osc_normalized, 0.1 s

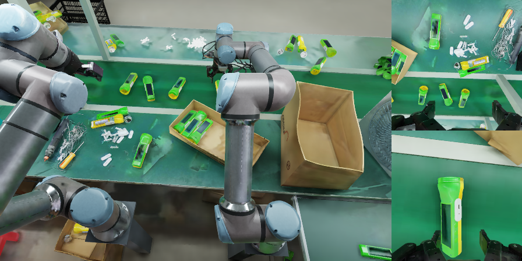R 766 -109 83, 0 1 -100, -11 99 1, 63. L 372 370 420, 46 1 -89, -3 100 0, 88. Camera -176 -35 936, 57 3 -82, 7 -100 1

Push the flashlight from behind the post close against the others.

[-0.015, -0.024, -0.017, 0.069, 0.017, 0.008, -0.24, 0.000, 0.000, 0.000, 0.000, 0.000, 0.000, -1.00]
